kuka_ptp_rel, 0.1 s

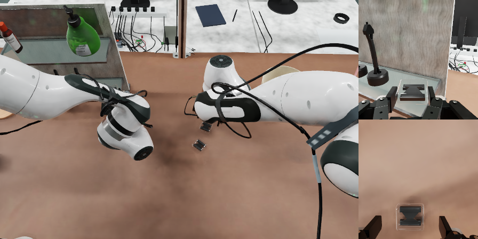R joints 48 39 -13 -99 12 138 55, 532 -121 43, 1 0 -100, -42 -91 0, 88. L joints -4 41 -42 -123 116 88 -147, 596 282 147, 86 47 -20, 48 -88 -1, 52. Camera 14 2 887, 53 0 -85, 2 -100 1

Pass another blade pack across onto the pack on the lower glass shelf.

R: PTP_REL {A1 -0.09, A2 0.34, A3 0.09, A4 0.11, A5 0.04, A6 0.25, A7 -0.05}
R: GRIP(87.7)
L: PTP_REL {A1 0.10, A2 0.33, A3 0.52, A4 0.31, A5 0.39, A6 0.07, A7 -0.32}
L: GRIP(11.2)
